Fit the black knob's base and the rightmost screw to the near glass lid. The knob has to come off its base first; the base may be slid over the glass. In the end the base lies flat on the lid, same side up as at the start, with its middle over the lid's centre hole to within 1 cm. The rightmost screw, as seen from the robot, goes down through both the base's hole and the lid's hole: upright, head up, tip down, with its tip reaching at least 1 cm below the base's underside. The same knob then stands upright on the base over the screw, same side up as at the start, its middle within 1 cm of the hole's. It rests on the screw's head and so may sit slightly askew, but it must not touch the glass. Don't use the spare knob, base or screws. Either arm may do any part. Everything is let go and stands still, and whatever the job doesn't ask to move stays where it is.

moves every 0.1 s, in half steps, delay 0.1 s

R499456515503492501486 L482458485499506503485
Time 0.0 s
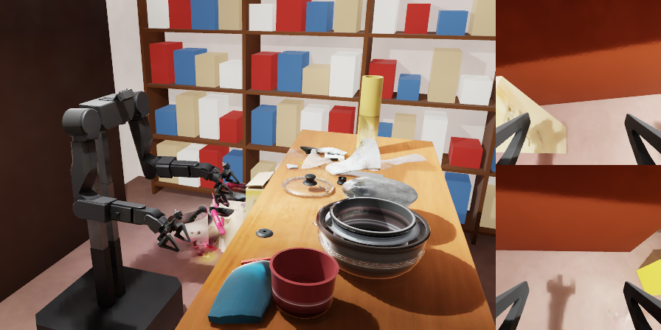C519 R432731657575557467468487406099e319703688 L481722786585549482470517406099e369703828

R495416529503486503486 L464414468495512504485
R497376528501482497492 L456372458492516496492
R495376529501480497500 L456366462492516496500
R497376528499482498500 L453372461492516496500
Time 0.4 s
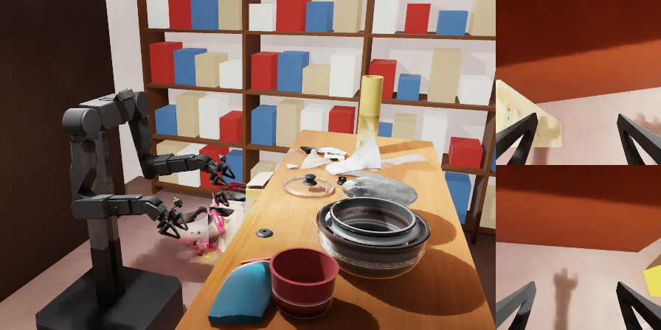C519 R430717663575562477478491403084e319703686 L474708782581553476464513408083e368703828

R499374530499482498500 L456372462494516496500
R507364527500482494500 L455370460494516496500
R505366526500482494500 L459364459494516494500
R501370527501482496500 L458362457494518494500
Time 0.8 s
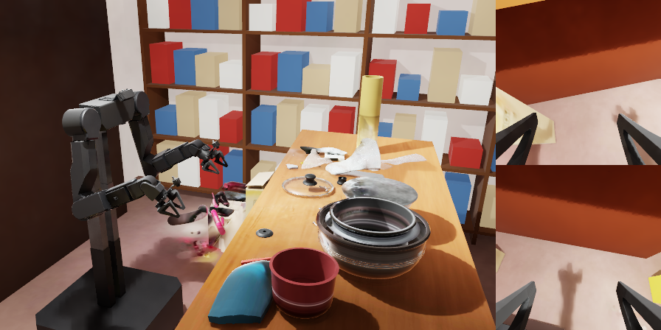C519 R429696671575565490491494401084e323701680 L464689775576556467455509411083e371702827

R501372527499482496500 L456366456494518494500
R501372527498484494500 L456366456492516494500
R499376530501482496500e563450424 L452370453491516497500
R500378532501482497500e546396349 L451370449490518495500e662392593
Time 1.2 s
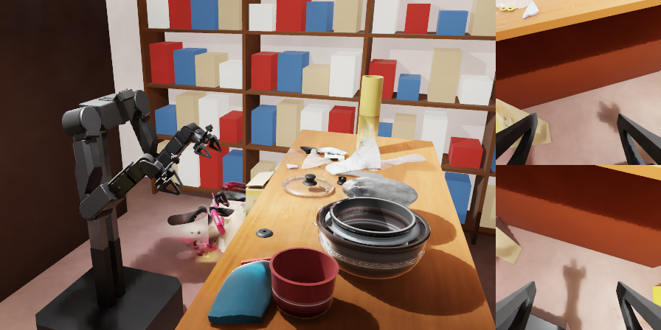C519 R428674678575566502504499400084e334695671 L456667769571557459447505415083e386697826

R495380523494482500500 L450372451492518494500e722290672
R492382526490480501500 L447386475513520489500
R495386535497480499500e549338382 L442382467508522493500
R496430520494488500500e528396433 L455424473506518492500e596324522
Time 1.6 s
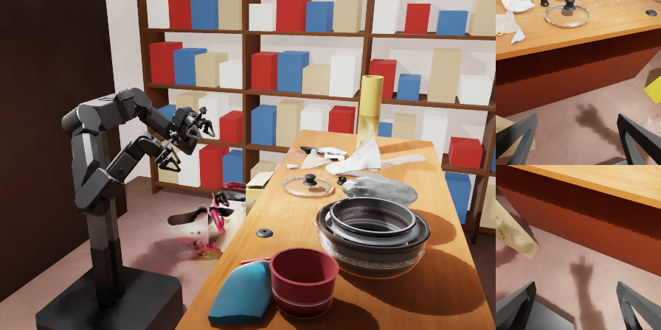C519 R427651685573567515517504402084e342673645 L448644759565555448440495420083e418667843

R497474497491498499500 L482470496507508489500
R499510503 L489518504503504503500
R499510503 L492512503
R499508503 L493506504
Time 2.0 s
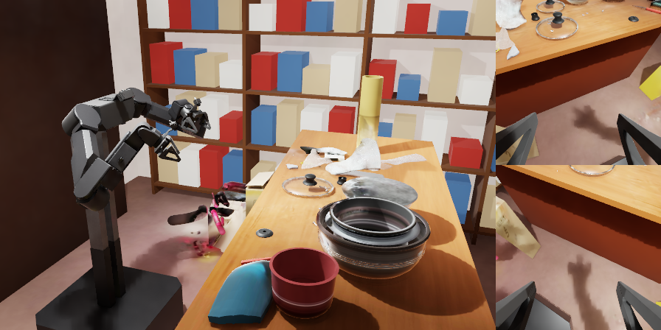C519 R427644685573566515520500402084e345661638 L445636757565553445436499424083e429647845

R501508502 L495504504
R501506502 L497502503
L497502503
L498504501
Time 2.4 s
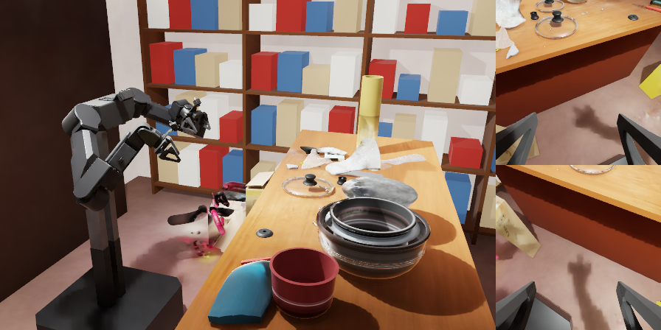C519 R427645685573567515520500402084e345661638 L444636757564553445435500424083e429647846

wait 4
B505500501
B510499501
B514499500
B518499500
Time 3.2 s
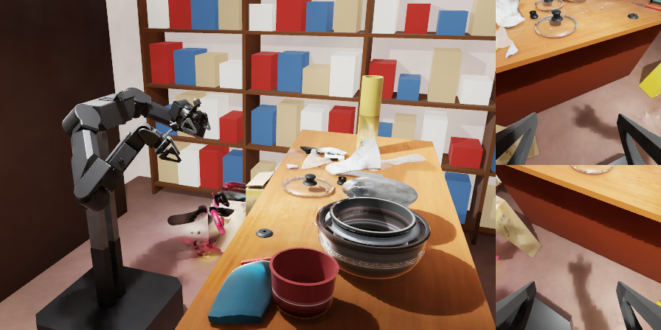C519 R428645685573567515520500402084e347661637 L445637757564553445435500424083e430648845

B520498500
B520498500
B520498500
B520498500
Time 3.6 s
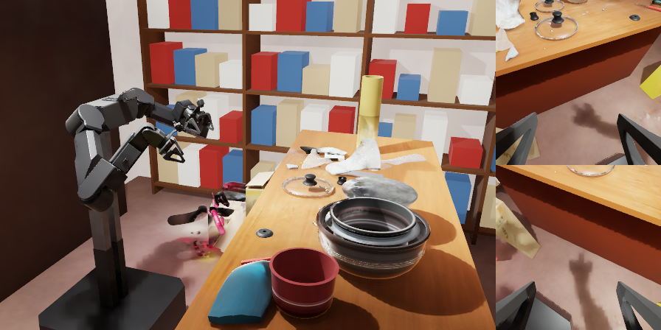C519 R432645684573567515520500402084e350661636 L449637755564553445435500424083e433648844

B520498500
B520497500
B520497500
B520497500
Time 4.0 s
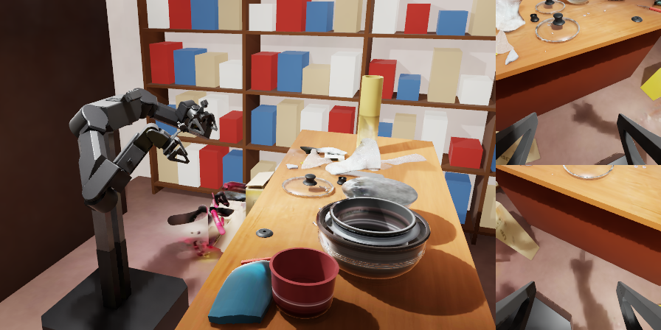C519 R436645682573567515520500402084e355661634 L454637753564553445435500424083e438648842

B520497500
B520498500
B520498500
B520498500
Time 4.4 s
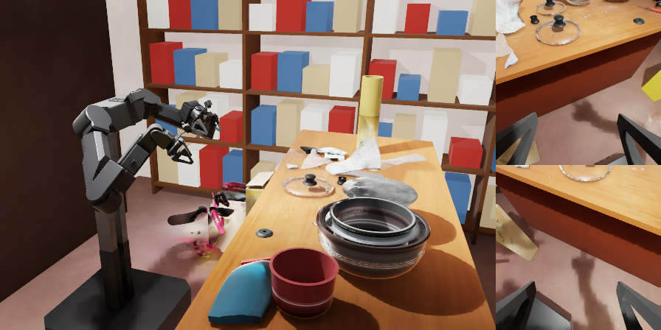C519 R441645680573567515520500402084e360661632 L459637751564553445435500424083e443648840

B520498500
B520497500
B520497500
B520497500
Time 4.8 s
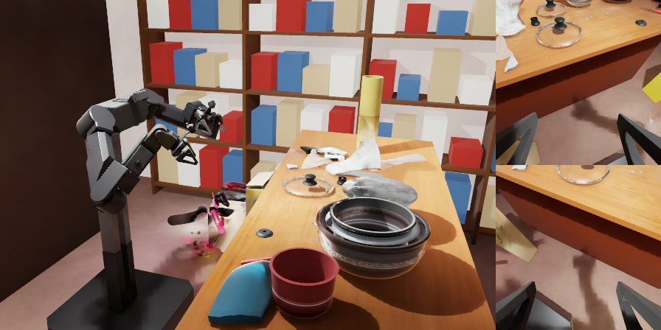C519 R445645678573567515520500402084e364661631 L462637750564553445435500424083e447648838

B520497500
B520498500
B520498500
B520498500
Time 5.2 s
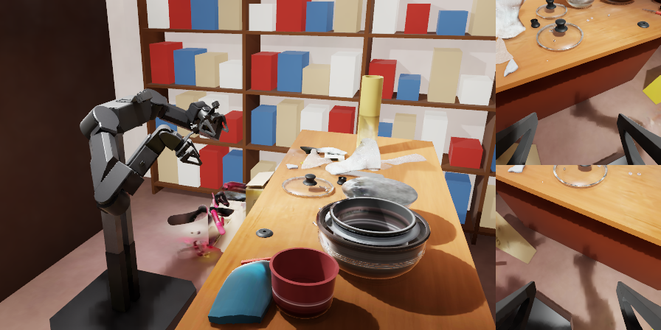C519 R450645676573567515520500402084e368661629 L467637748564553445435500424083e451648837

B520498500
B520497500
B520497500
B520497500
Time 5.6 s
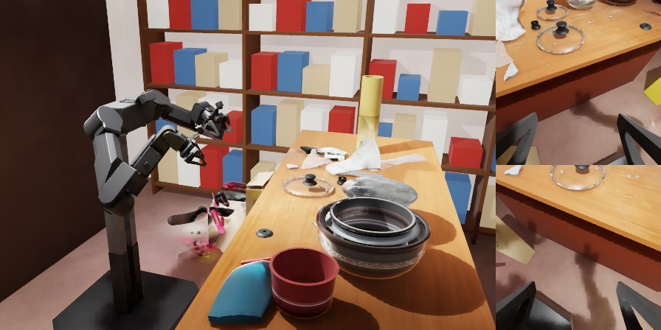C519 R454645675573567515520500402084e373661627 L471637746564553445435500424083e455648835

B521497500
B521498500
B521498500
B520498500
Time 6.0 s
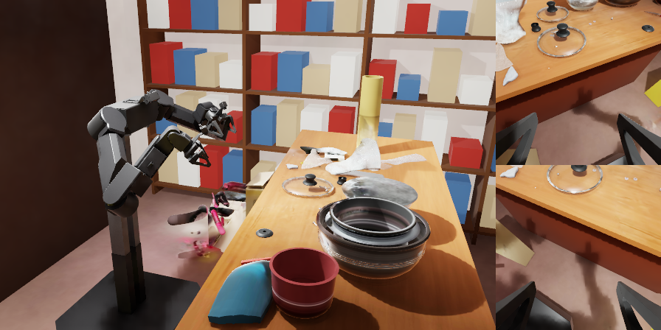C519 R459645673573567515520500402084e377661625 L476637744564553445435500424083e460648833

B520498500
B520497500
B520497500
B520497500
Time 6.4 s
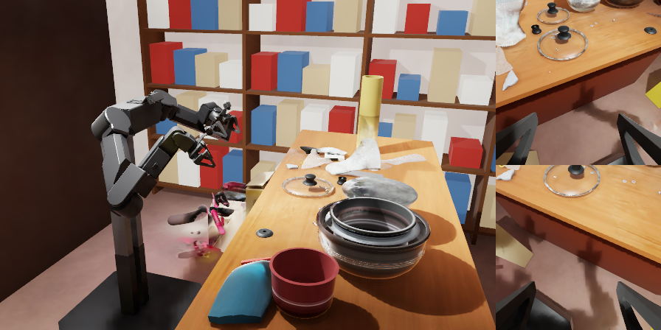C519 R463645671573567515520500402084e382661623 L480637742564553445435500424083e465648831

B520497500
B520498500
B520498500
B520498500
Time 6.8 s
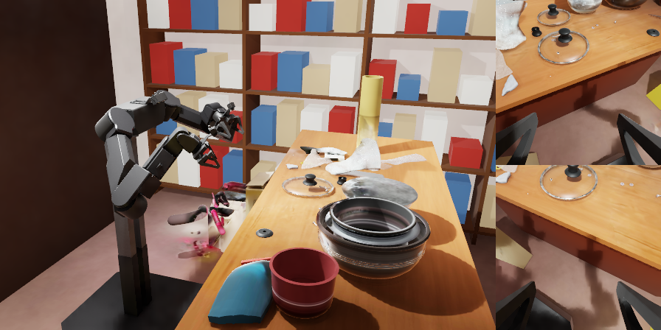C519 R468645669573567515520500402084e387661621 L485637740564553445435500424083e469648829

B520497500
B520497500
B520497500
B520498500
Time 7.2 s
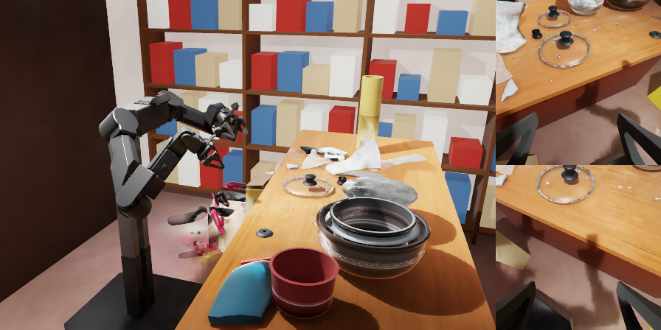C519 R472645667573567515520500402084e390661619 L489637739564553445435500424083e473648827

B520498500
B520498500
B520497500
B520497500
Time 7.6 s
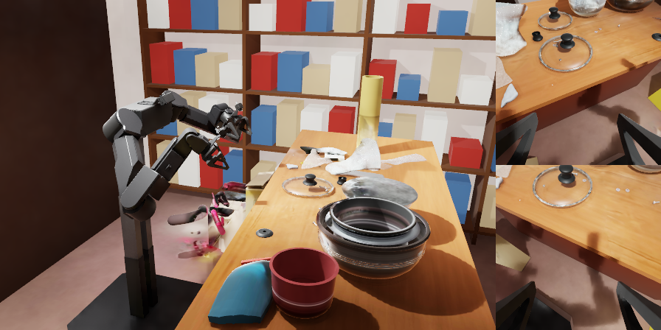C519 R477645665573567515520500402084e395661618 L494637737564553445435500424083e478648825

B520497500
B520498500
B520498500
B520498500
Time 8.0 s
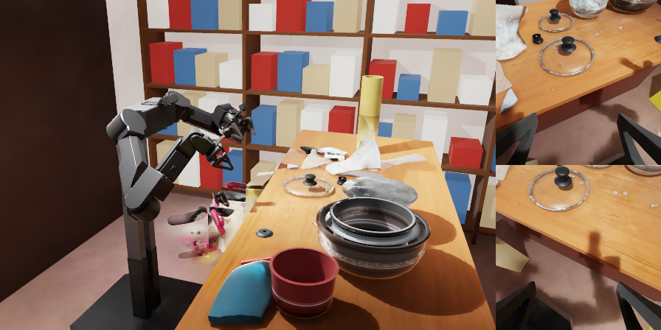C519 R481645663573567515520500402084e399661616 L498637735564553445435500424083e482648823

B520497500
B520497500
B520497500
B520498500
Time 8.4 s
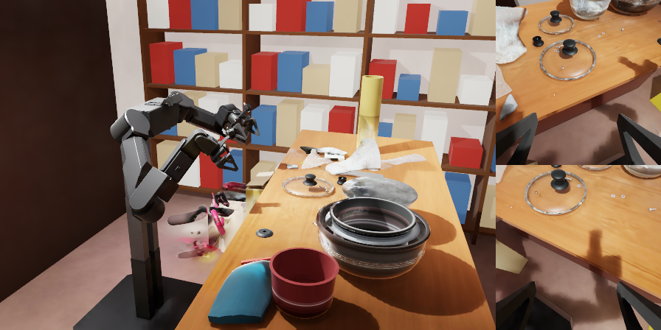C519 R486645661573567515520500402084e404661614 L503637733564553445435500424083e487648821

B520498500
B520498500
B520497500
B520497500
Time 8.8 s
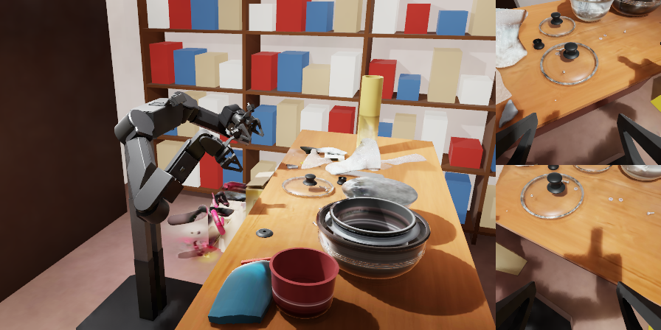C519 R490645660573567515520500402084e408661612 L507637731564553445435500424083e491648820

B520497500
B520497500
B520498500
B520498500
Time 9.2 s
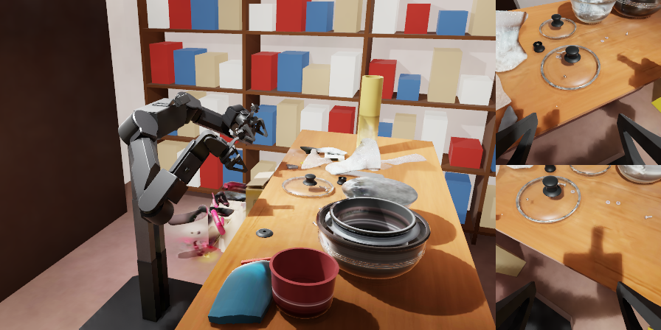C519 R494645658573567515520500402084e413661610 L511637729564553445435500424083e496648818

B520498500
B520498500
B520497500
B520497500
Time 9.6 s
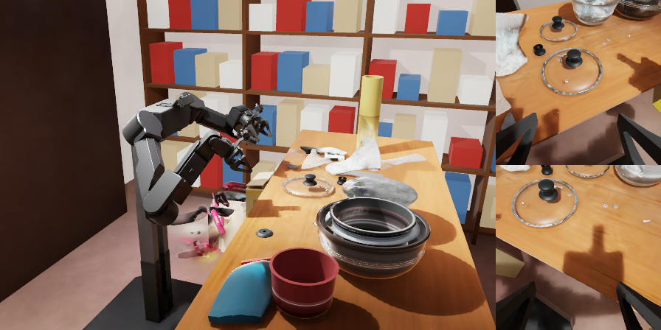C519 R499645656573567515520500402084e417661608 L516637727564553445435500424083e500648816

B521497500
B521497500
B521498500
B520498500
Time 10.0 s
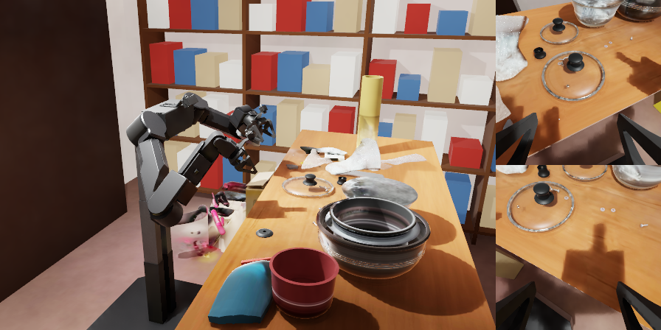C519 R503645654573567515520500402084e422661606 L520637725564553445435500424083e505648814

B520498500
B520498500
B520497500
B520497500
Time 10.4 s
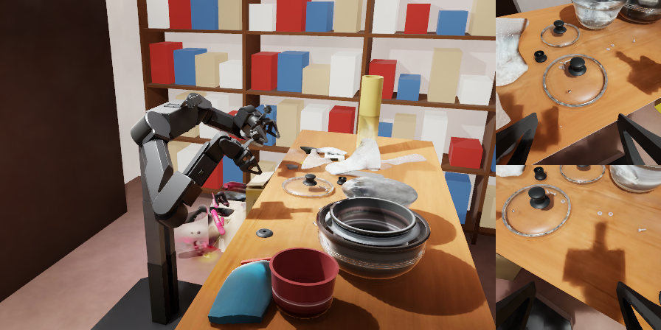C519 R508645652573567515520500402084e426661605 L525637724564553445435500424083e509648812

B520497500
B520497500
B520498500
B520498500
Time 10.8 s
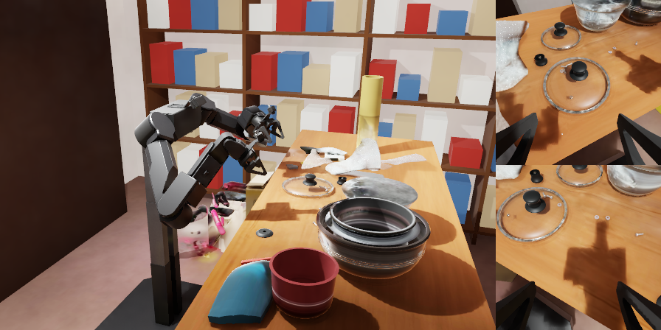C519 R512645650573567515520500402084e431661603 L529637722564553445435500424083e513648810

B520498500
B520498500
B520497500
B520497500
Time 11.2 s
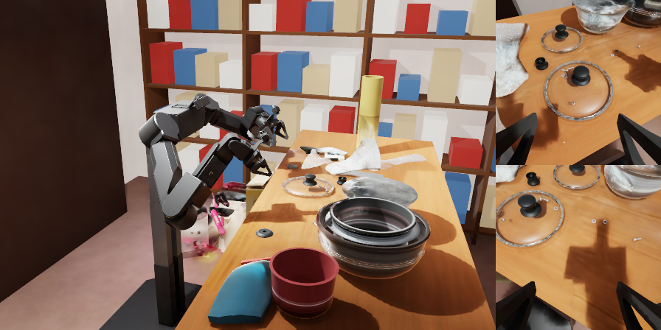C519 R517645648573567515520500402084e436661601 L534637720564553445435500424083e518648808

B520497500
B520497500
B520498500
B520498500
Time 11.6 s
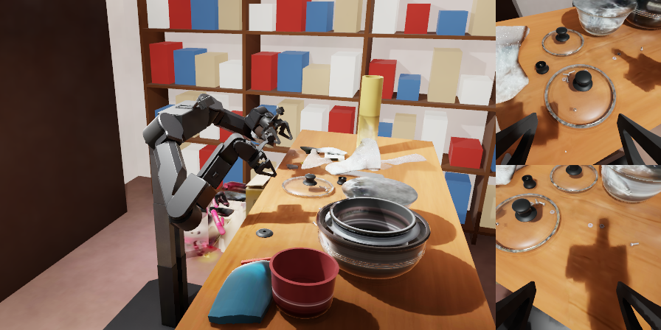C519 R521645647573567515520500402084e439661599 L538637718564553445435500424083e522648807

B520498500
B520498500
B515498500
B510498500
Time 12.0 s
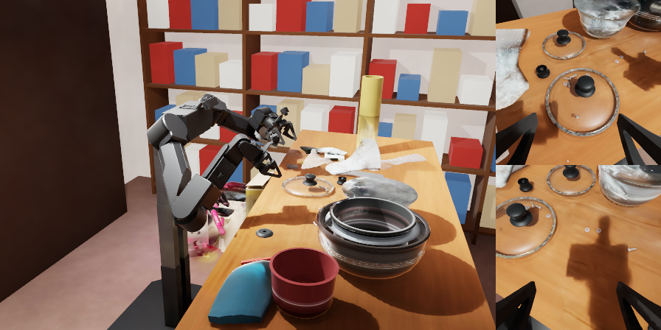C519 R526645645573567515520500402084e444661597 L543637716564553445435500424083e527648805

B506498500
hold
hold
hold
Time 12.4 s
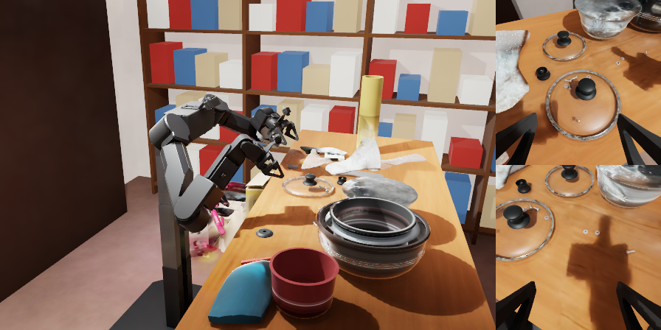C519 R527645644573567515520500402084e445661596 L544637716564553445435500424083e528648804

hold
L512522485504502505491
L523544469509506508491
L536560463510504511495e505498490
L535570459509506514500e509494489
L538562464512506511500
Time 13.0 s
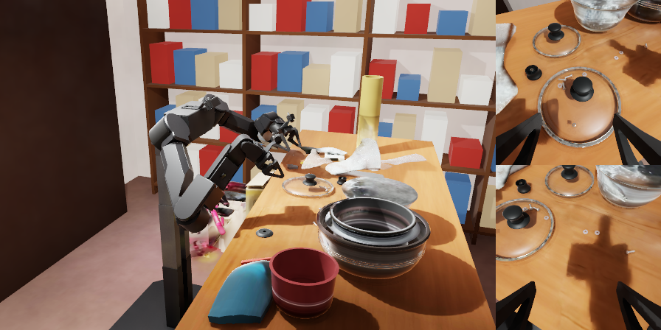C519 R527645644573567515520500402084e445661596 L548647708557560443430500429074e529649803

L541550471511502507500
L530532477506500506500
L519532477504502507500e510490486
L518530479504502505500e509488489
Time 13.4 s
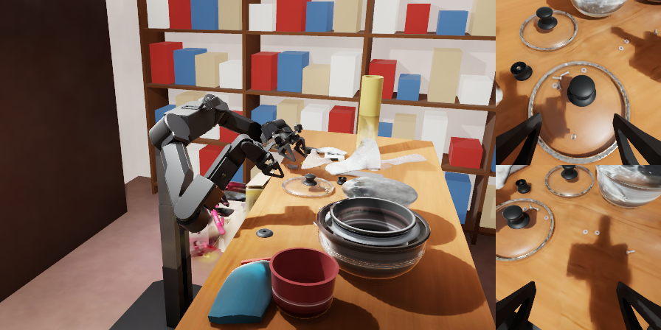C519 R527645644573567515520500402084e445661596 L553653704553564445428500431074e530649801

L522528484508502504500
L520522485
L516516484503500503500
L509516484
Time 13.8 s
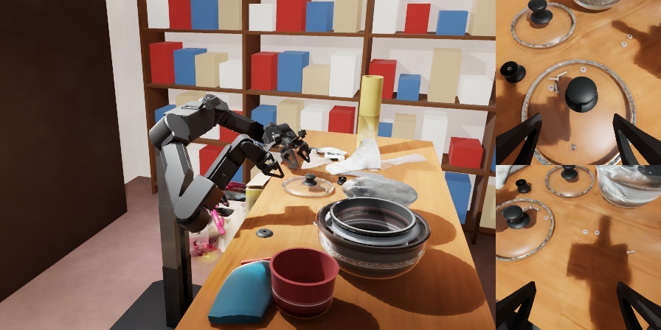C519 R527645644573567515520500402084e445661596 L556658701551567446427500432074e531648799

L510514486503502503500
L510512486e508488491
L510512486e508488491
L511510490503502501500
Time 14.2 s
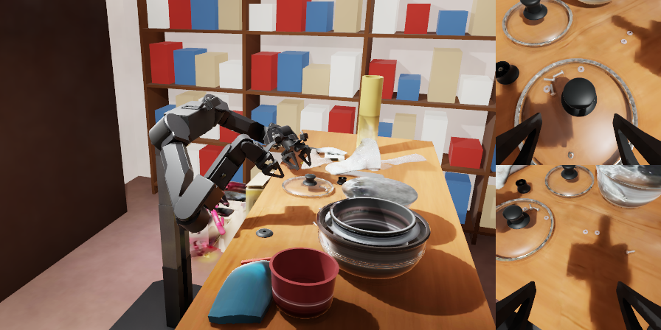C519 R527645644573567515520500402084e445661596 L557660700549568446426500433074e531647798

L508508493
L507502496
L505498496
L504498494
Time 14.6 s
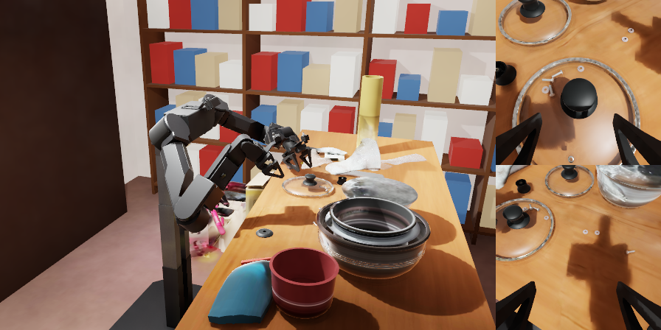C519 R527645644573567515520500402084e445661596 L557662699548570446425500433074e532647798

L505498496
L505498496
L503496495
L501498496
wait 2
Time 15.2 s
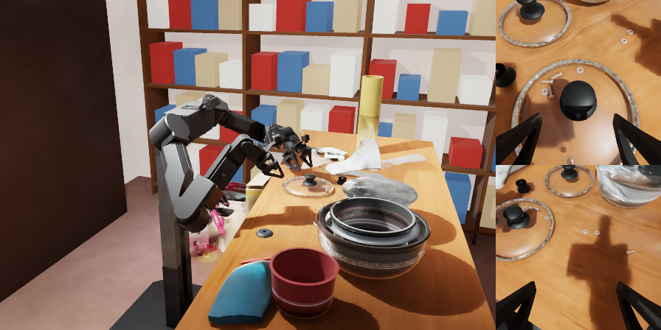C519 R527645644573567515520500402084e445661596 L558661698548569446425500434074e532647797

hold
L509512490500500500495
L516520484500500500495
L516524484
L513522487
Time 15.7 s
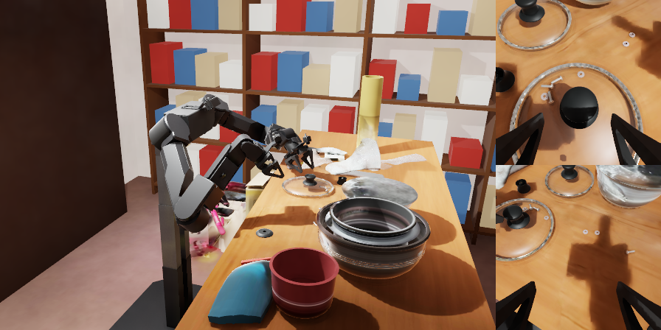C519 R527645644573567515520500402084e445661596 L560663696548569446425500433070e532647796

L511518488
L507518489
L505518490
L506518492
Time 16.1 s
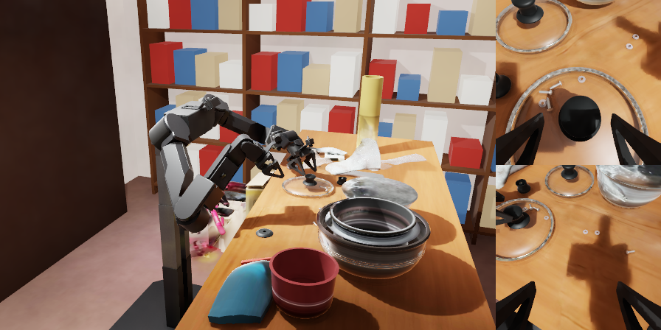C519 R527645644573567515520500402084e445661596 L562665694549569446425500433070e533648794

L501516496
L501516496
L501518496
L499518496
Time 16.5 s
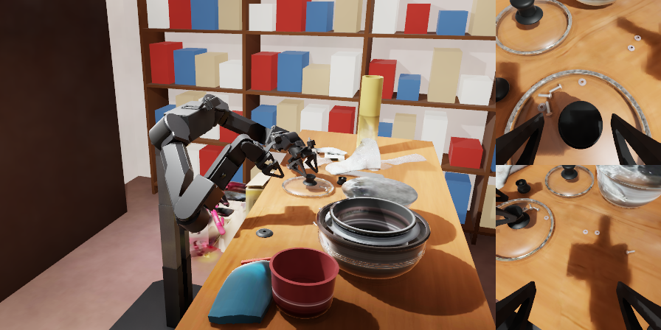C519 R527645644573567515520500402084e445661596 L564666693549568446426501433070e533648793

L496514499
L494512500
L494512500
L494512500
L494512500
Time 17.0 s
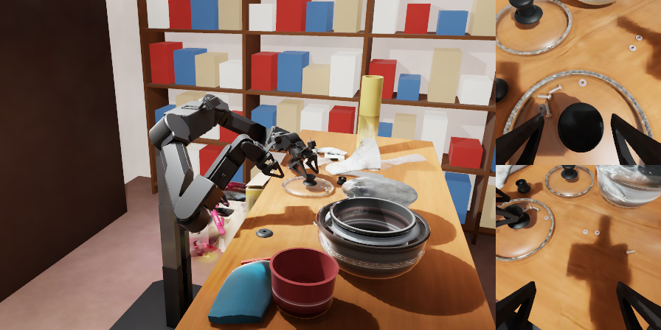C519 R527645644573567515520500402084e445661596 L564666692549569446426500433070e533649792

L496508499
hold
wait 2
L500500500500500500494
L500500500500500500494
